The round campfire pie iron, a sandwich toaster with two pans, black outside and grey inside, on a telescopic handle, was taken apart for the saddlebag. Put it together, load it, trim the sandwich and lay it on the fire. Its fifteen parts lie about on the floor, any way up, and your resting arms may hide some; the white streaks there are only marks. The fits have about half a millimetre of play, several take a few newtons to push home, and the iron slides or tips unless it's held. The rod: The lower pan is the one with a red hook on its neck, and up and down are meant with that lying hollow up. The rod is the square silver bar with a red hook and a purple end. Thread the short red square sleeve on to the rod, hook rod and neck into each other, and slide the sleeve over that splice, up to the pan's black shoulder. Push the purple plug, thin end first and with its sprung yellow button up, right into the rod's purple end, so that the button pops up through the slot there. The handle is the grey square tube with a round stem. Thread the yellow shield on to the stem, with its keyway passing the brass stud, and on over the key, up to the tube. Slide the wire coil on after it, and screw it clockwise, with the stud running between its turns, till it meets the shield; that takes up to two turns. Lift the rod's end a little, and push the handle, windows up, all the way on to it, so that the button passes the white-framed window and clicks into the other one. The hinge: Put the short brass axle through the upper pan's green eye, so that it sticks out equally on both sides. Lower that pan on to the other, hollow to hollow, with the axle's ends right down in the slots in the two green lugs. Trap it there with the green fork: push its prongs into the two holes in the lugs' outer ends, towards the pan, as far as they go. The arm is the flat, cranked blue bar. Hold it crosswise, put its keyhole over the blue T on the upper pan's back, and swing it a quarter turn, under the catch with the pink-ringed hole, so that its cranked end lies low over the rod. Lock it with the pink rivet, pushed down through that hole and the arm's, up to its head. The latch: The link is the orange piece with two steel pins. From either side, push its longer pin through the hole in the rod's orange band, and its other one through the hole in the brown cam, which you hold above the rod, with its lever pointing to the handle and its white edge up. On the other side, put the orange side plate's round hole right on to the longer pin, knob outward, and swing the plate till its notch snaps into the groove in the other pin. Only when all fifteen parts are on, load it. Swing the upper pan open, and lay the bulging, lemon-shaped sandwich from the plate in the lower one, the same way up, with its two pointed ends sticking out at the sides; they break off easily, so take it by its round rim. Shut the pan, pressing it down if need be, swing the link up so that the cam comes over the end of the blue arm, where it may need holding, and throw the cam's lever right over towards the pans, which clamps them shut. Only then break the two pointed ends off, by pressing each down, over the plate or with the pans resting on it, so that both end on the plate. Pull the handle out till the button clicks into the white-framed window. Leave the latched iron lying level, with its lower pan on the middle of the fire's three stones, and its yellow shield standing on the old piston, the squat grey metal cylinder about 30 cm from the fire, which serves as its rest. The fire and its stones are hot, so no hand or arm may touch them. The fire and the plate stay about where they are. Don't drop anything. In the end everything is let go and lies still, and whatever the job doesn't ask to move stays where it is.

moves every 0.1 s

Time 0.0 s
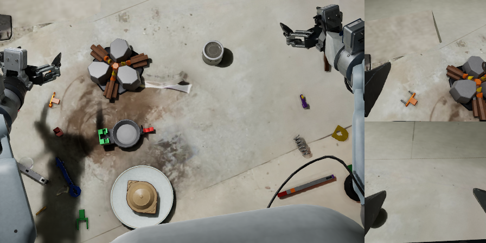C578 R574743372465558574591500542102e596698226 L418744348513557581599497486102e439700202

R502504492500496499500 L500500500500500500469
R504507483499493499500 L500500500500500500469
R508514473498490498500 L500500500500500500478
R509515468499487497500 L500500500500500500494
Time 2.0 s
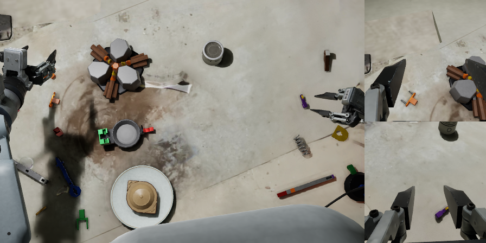C578 R589765319433570526531494595037e627677218 L418744348513557581599497486070e435698200

R508514471498489498500 Le494497498
R509515467498487497500 Le493497498
R509514471498489497500
R508514471498489497500e512487504
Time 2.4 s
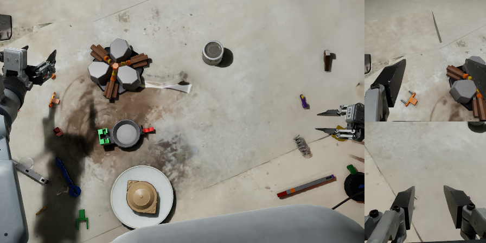C578 R592770309432572515516495599037e630675219 L418744348513557581599497486070e433698200

R508515467498487497500e514486506
R508514470498489498500
R508514469498489498500
R510514467498487497500
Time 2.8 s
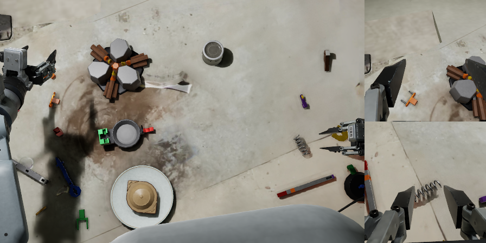C578 R596776295434575500496496600037e634671221 L418744348513557581599497486070e433698200

R509512472498488497500e510489506
R508513472499489498500e510488507
R509513469499487498500
R507513470498488497500
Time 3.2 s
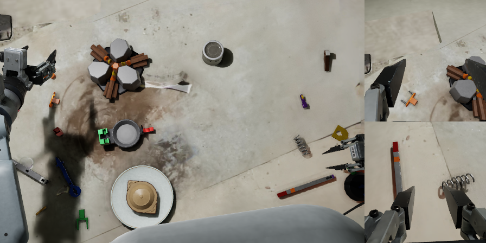C578 R600781283438577488478498598037e636668223 L418744348513557581599497486070e433698200

R505512476499490498500 Le494497499
R503512480499492499500 Le493497498
R502512482499494499500e504495505
R500509485499494499500e505494506
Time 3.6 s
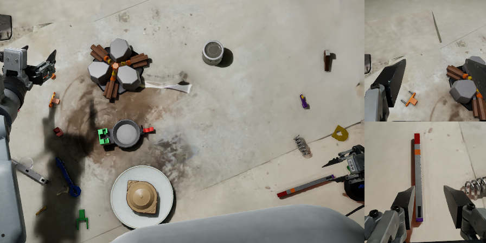C578 R602786275441578480467499595037e637667224 L418744348513557581599497486070e432697199

R502505489499496498500
R498505496
R496507497
R494508497
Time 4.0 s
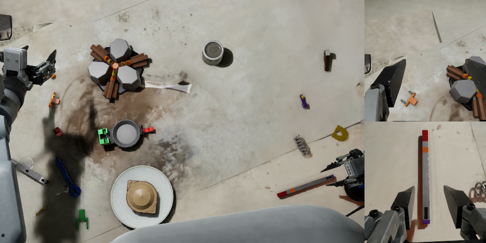C578 R601788273442579479465500594037e637667224 L418744348513557581599497486070e432697199

R495507498
R496506499e501499506
R496506498e502499506
R498505497 Le493497499
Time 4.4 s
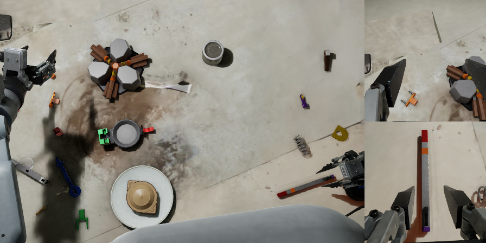C578 R599790273442579479465500594037e637668225 L418744348513557581599496486070e431697199

R499503498 Le493497499
hold
hold
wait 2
L503500500500502501500e500500501
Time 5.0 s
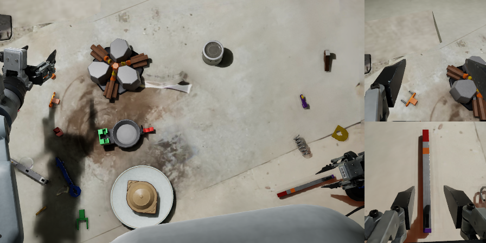C578 R599791272442579479465500594037e636668225 L418744347513557581599497486070e430696199

L511502500501506502500e500501502
L522505499501512505500e501501503
L532512496500517508500e501501505
L540517490499522509500e501502507
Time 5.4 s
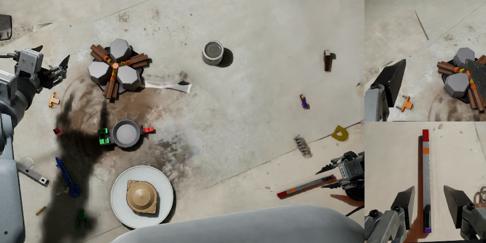C578 R599791272442579479465500594037e636668225 L428747346524559577594507465070e430697200

L546525481497527510500e502502508
L544533471494529512500e502502508
L540540461491530513500e502502509
L532543452489531513500e502502509
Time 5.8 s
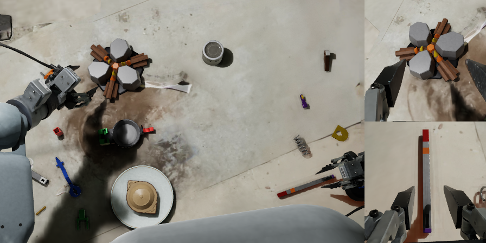C578 R599791272442579479465500594037e636668225 L446762332542573554567516427070e430697203

L520544445487531514500e502502509
L508541443486528514500e502502508
L499535446486524513500e502502507
L493527453487519511500e502501507
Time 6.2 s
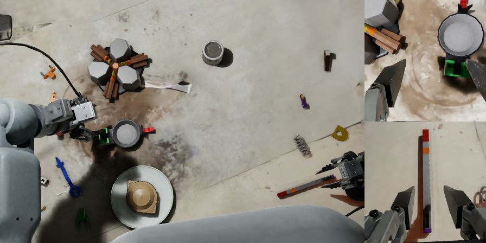C578 R599791272442579479465500594037e636668225 L449777310542588522533508406070e430698205

L491518465489514508500e501501506
L494510480494508505500e501501505
L498503494498503502500e501501502
hold
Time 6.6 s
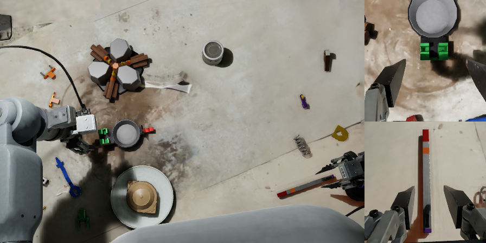C578 R599791272442579479465500594037e636668225 L446782300537593507520500402070e431698207

hold
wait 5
L501509500
L501516499500498500500
L501512498e489495499
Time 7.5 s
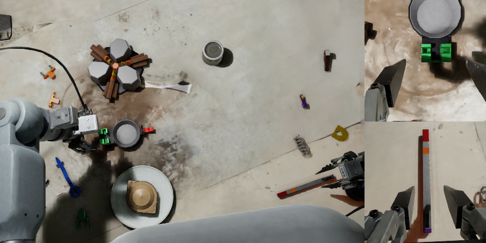C578 R599791272442579479465500594037e636668225 L448785301537593508521500402070e431698207

L501510498e484494501
L498512498
L501510499
L502508500
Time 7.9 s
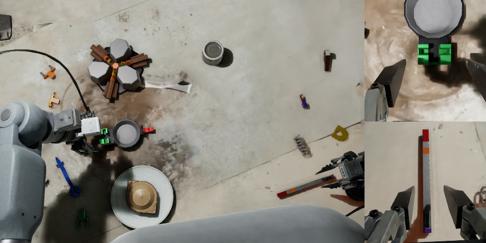C578 R599791272442579479465500594037e636668225 L448789300536593508521500402070e428697208

L502507501e490496503
L503506500e487494503
L498507499
L501507500
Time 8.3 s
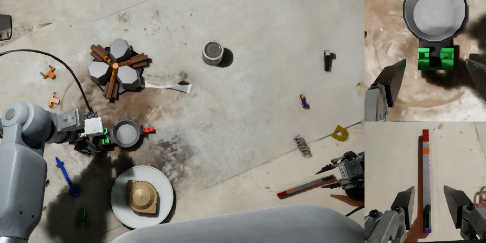C578 R599791272442579479465500594037e636668225 L449792300536593508521500402070e425696209

L501507500
L501504500500500500460
L500501501500500500460e494497502
L500500501500500500460e494497501
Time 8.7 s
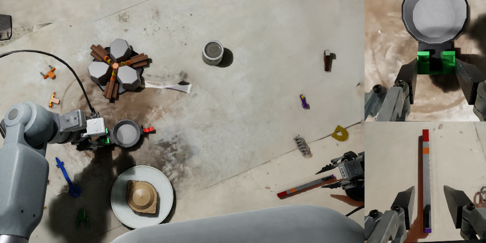C578 R599791272442579479465500594037e636668225 L450793301537593508521500402042e425696209

L497500500500500501460
L497500500500500500460
L497500500500500500460
L497500500
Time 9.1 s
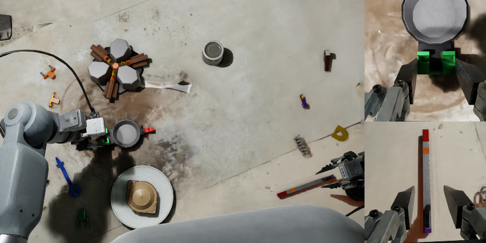C578 R599791272442579479465500594037e636668225 L450793301537593508520500402042e424695210

L497500500
L497500500
hold
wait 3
L502495501
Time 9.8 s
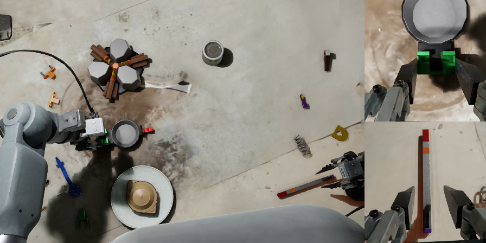C578 R599791272442579479465500594037e636668225 L449793300537593508521500402042e424695209

L505490502
L512488504
L518489506501502500490
L530492507501505499490e498499511
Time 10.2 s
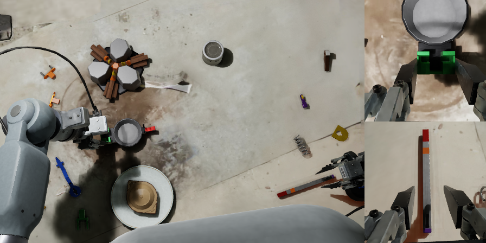C578 R599791272442579479465500594037e636668225 L453790301536593507519499402042e424695210

L539494509501507499490e499500517
L526496507501506500490
L527497507500505499490
L533497508500506499490
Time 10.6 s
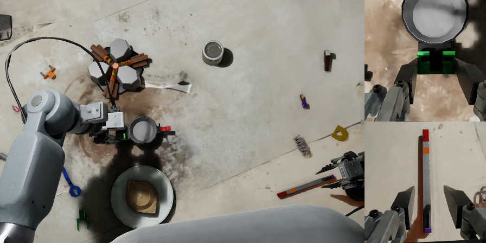C578 R599791272442579479465500594037e636668225 L462790304536593504512500401042e424696215

L530497507501505499490
L527497506500505499490e501500515
L528498507500505500490e501499518
L527497508501505500490
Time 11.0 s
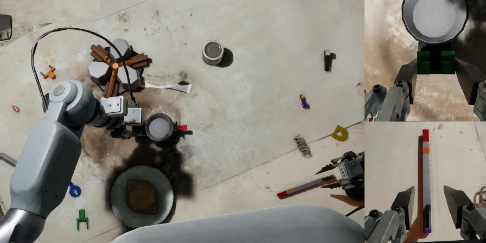C578 R599791272442579479465500594037e636668225 L475789307537593501504500400042e426696222

L524498505500504499490
L520499504500503499490
L517499504500503499490
L514499503e497497510
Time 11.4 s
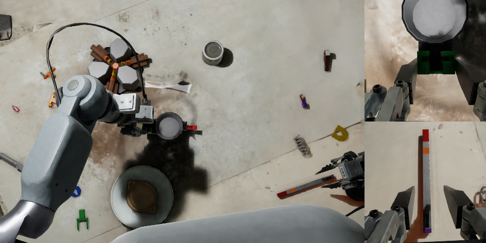C578 R599791272442579479465500594037e636668225 L481789309538593500500500400042e429697225

L510501502e495497509
L504504501501501501490
L503505500
L503505501
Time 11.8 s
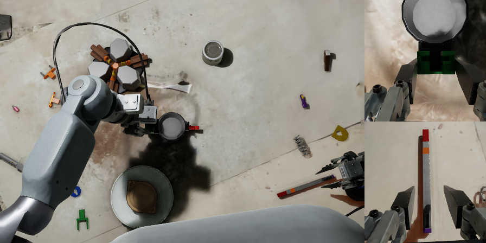C578 R599791272442579479465500594037e636668225 L482791309537593500499500400042e428696227

L504505501
L505505501
L505502501e498498505
L505500501e497498505
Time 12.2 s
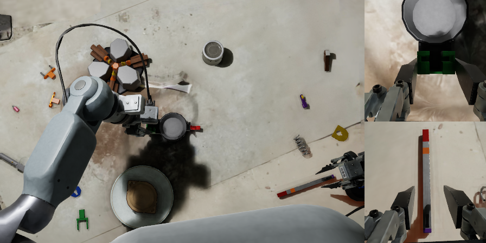C578 R599791272442579479465500594037e636668225 L483793309537593500499500400042e428696228

hold
hold
hold
L501499500500500499524
L501499500500500499524
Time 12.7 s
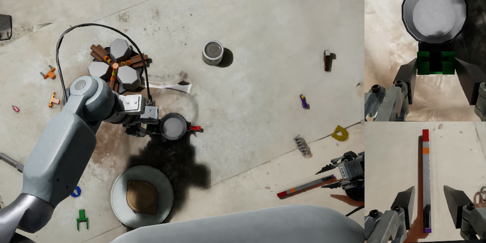C578 R599791272442579479465500594037e636668225 L483793309538593500499500400044e427696228

L500499500500501500520
L500500500500501500506
hold
hold
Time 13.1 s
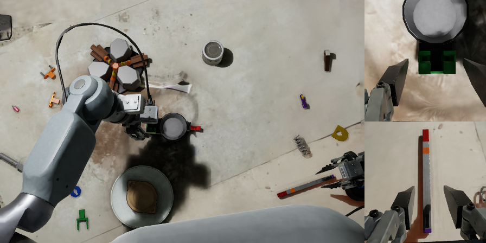C578 R599791272442579479465500594037e636668225 L483793310538593500498500400064e427696229

hold
L501492499
L501485499
L507479501
L512477500
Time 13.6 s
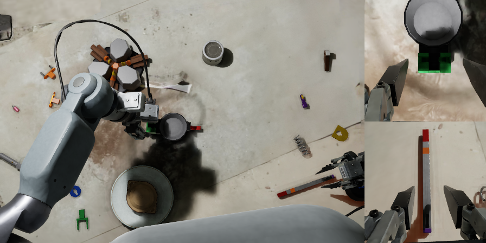C578 R599791272442579479465500594037e636668225 L484787309537593499498500400065e426695228

L514479500
L513483500e493496505
L508491500e493496505
L502496501
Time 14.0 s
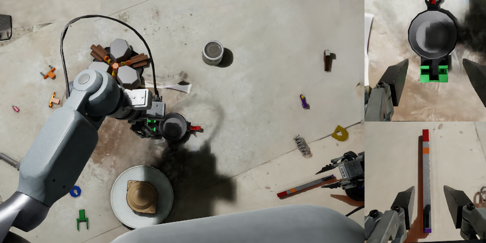C578 R599791272442579479465500594037e636668225 L488782309538593499498500400065e424694229

hold
hold
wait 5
L500500500500500500475
L500500500500500500475
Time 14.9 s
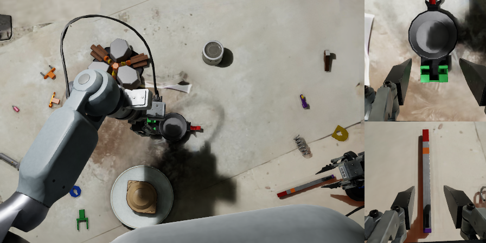C578 R599791272442579479465500594037e636668225 L488782309538593499498500400050e424694229

L500500500500500500484
hold
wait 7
L500500501e501501500
L499502503502500501500e502501498
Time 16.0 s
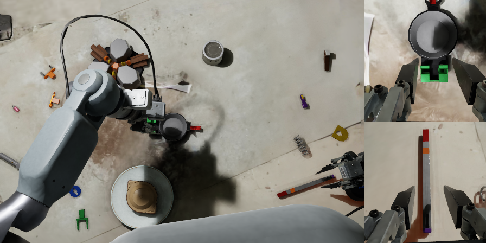C578 R599791272442579479465500594037e636668225 L488782309538593500498500400041e424694229

L496503506505501502500e504503494
L496503508507503503500e506504491
L495503511509503504500e507505490
L494503513511504504500e509506487
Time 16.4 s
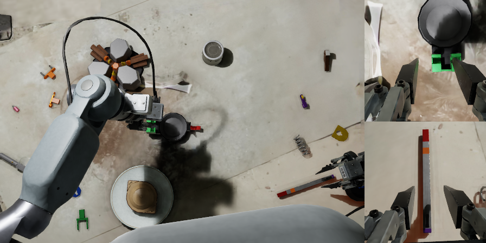C578 R599791272442579479465500594037e636668225 L484784313532594508495510401041e426696226

L491503513512505505500e510507484
L488501515512505506500e511507482
L486499515513505507500e512507480
L483498515514505509500e513506477
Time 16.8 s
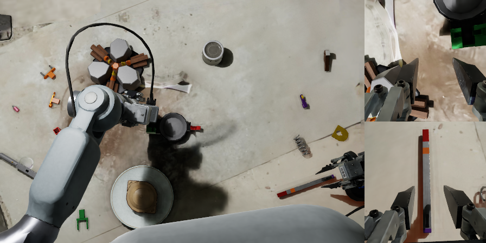C578 R599791272442579479465500594037e636668225 L476785320520595526483529406041e431698217

L481497512514506510500e514506475
L480494511514507510500e514505474
L477493508513507511500e514504473
L474492505511507512500e515503473
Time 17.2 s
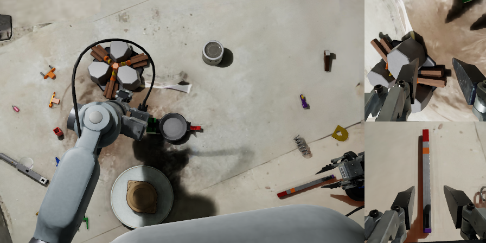C578 R599791272442579479465500594037e636668225 L465782325506590542466542416041e437700207

L473491501510507513500e516502472
L470490498509507513500e516500471
L470491493507508514500e516499471
L467491489505507515500e516497471
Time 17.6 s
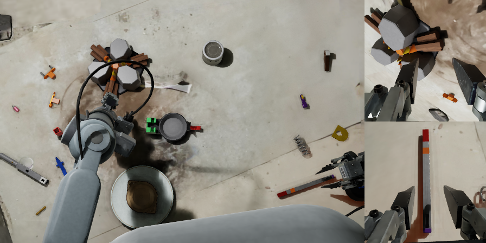C578 R599791272442579479465500594037e636668225 L451778323492585553447541426041e443700195

L469492485503507514500e515496472
L468493482502507514500e515495472
L468494479501507515500e514494473
L470496476499506514500e514493475
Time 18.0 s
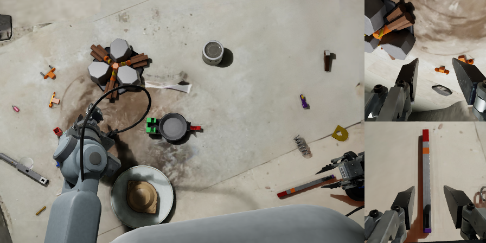C578 R599791272442579479465500594037e636668225 L438775315479580556430528434041e449698185

L471496475497506513500e513493478
L472496475496505512500e512493480
L474497476496504511500e511493482
L478498477496504510500e510494484
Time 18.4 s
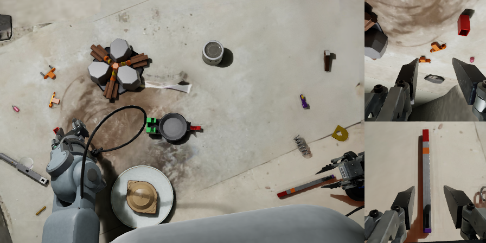C578 R599791272442579479465500594037e636668225 L427773305469579553422511439041e454695177

L481498479496503508500e508494486
L484499482496502506500e507495490
L488499487497501505500e505497493
L494499492498500502500e504498496
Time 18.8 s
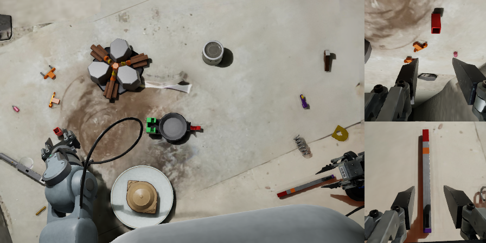C578 R599791272442579479465500594037e636668225 L421773299464579550419501441041e456693173

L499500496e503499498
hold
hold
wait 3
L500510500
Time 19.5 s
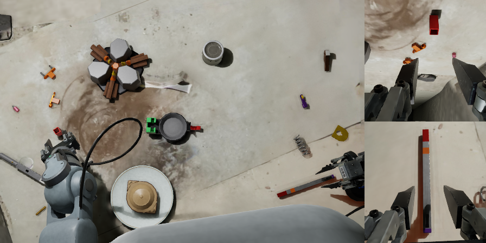C578 R599791272442579479465500594037e636668225 L421773298464579550419501441041e456693173

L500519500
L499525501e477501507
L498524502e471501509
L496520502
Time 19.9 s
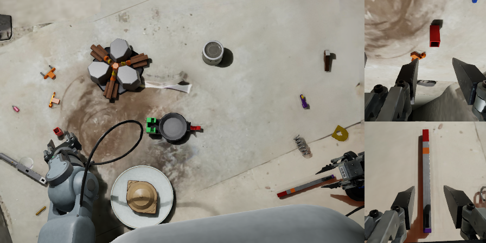C578 R599791272442579479465500594037e636668225 L420781299464579550419501441041e450694175

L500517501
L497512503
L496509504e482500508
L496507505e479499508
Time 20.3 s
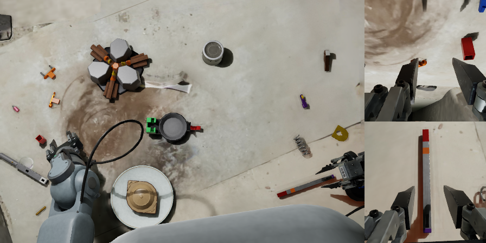C578 R599791272442579479465500594037e636668225 L420786300464579550420501441041e446694178

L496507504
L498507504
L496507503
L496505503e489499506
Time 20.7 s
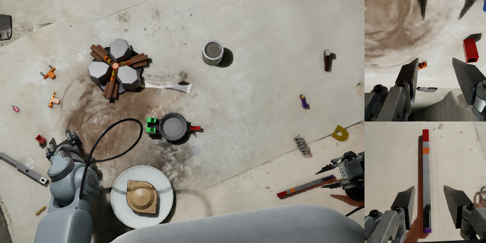C578 R599791272442579479465500594037e636668225 L419788302464579550419501441041e444695180

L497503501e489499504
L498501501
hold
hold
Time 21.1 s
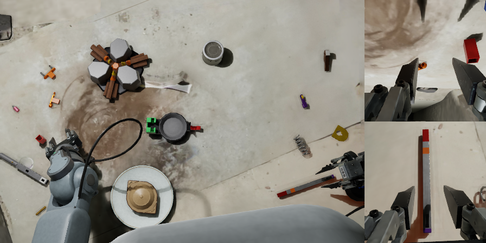C578 R599791272442579479465500594037e636668225 L419789302464579550419501441041e442694181

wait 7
L493500497500497500500
L486501494500494500500
L482501493500493500500
L485501492500493500500
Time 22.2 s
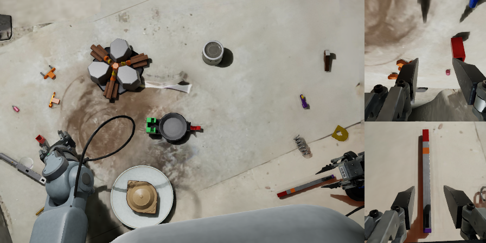C578 R599791272442579479465500594037e636668225 L413788300460579547424500435041e442695181

L487501493500494500500e495499500
L491502494500495500500e492498501
L494500498
L497500499500499500500
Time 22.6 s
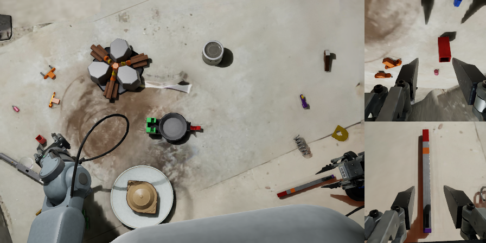C578 R599791272442579479465500594037e636668225 L409789298457579545428500431041e441694181

L495500498500498500500
L492500497500497500500
L492500497500497500500
L493500497500496500500e495499501
